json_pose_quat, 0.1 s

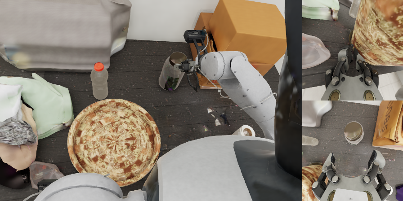R 522 -90 246, 64 9 -77, 14 -99 0, 107. L 180 305 52, 94 -22 -26, -10 -90 42, 0. Camera -1 204 855, 51 -18 -84, -9 -98 16
{"right": {"position": [0.522, -0.090, 0.246], "rotation": [0.025, -0.938, -0.066, -0.341], "gripper": 0.107}, "left": {"position": [0.180, 0.305, 0.052], "rotation": [0.204, 0.788, 0.088, 0.574], "gripper": 0.000}}

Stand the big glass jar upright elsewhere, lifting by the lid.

{"right": {"position": [0.532, -0.089, 0.240], "rotation": [0.025, -0.937, -0.066, -0.341], "gripper": 0.109}, "left": {"rotation": [0.204, 0.788, 0.087, 0.574]}}
